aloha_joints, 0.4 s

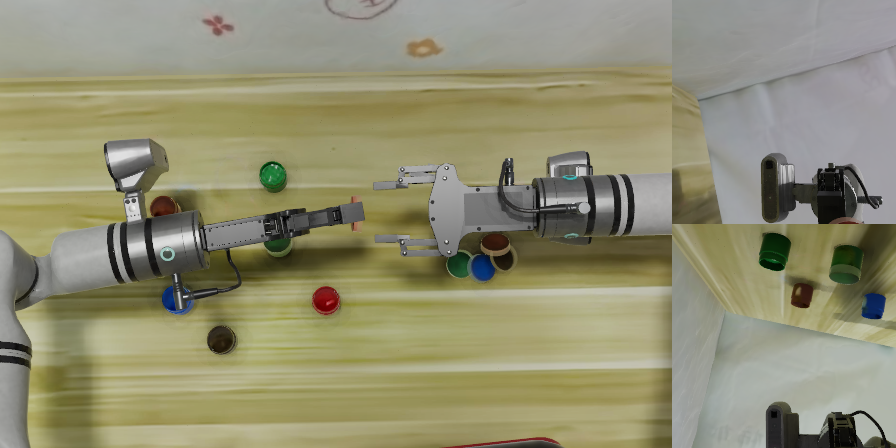R joints 19 115 -70 -67 -82 -96 253, 316 -39 216, 11 99 -12, -97 8 -23, 45. L joints -22 -111 86 59 66 86 -156, 318 6 223, 7 -100 -3, -24 -5 97, 35. Camera 157 32 863, 23 -3 -97, -11 -99 0
[-0.378, -1.931, 1.506, 1.031, 1.149, 1.505, -2.717, 0.54, 0.339, 2.004, -1.218, -1.163, -1.437, -1.677, 4.415, 0.71]

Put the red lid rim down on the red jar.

[-0.375, -1.927, 1.507, 1.030, 1.147, 1.503, -2.720, 0.41, 0.338, 1.998, -1.219, -1.163, -1.439, -1.684, 4.407, 0.71]
